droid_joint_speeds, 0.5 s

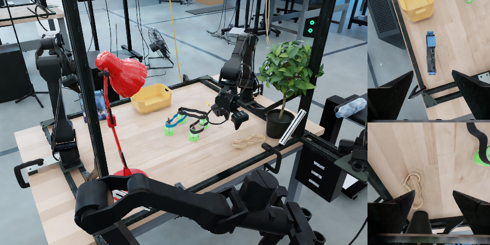R joints 33 113 86 -69 -5 44, -200 -185 83, -1 -14 -99, 98 -20 2, 79. L joints 73 105 95 -81 20 90, 304 308 186, -10 -32 -94, -96 29 1, 79. Camera -1011 598 784, 71 -46 -53, -55 -83 -1

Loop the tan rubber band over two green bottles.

[0.10, 0.07, 0.05, 0.01, -0.02, -0.09, 0.00, 0.00, 0.00, 0.00, 0.00, 0.00, 0.00, 0.00]
